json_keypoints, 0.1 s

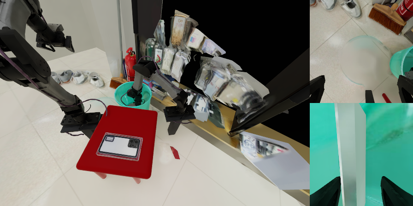R 177 -16 101, -29 9 -95, 94 22 -27, 49. L 274 361 620, 49 2 -87, 1 -100 -2, 90. Camera -385 -27 892, 63 -16 -76, -16 -98 8
{"right": {"points": [211.6, -27.3, 215.7, 144.3, -23.6, 110.6, 209.1, -8.6, 92.3]}, "left": {"points": [215.1, 357.9, 724.7, 274.8, 305.9, 619.2, 273.5, 415.4, 621.4]}}

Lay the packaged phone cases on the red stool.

{"right": {"points": [203.2, -33.5, 199.3, 131.9, -29.5, 96.8, 196.7, -15.0, 75.9]}, "left": {"points": [215.0, 357.8, 724.8, 274.7, 305.7, 619.4, 273.5, 415.3, 621.5]}}
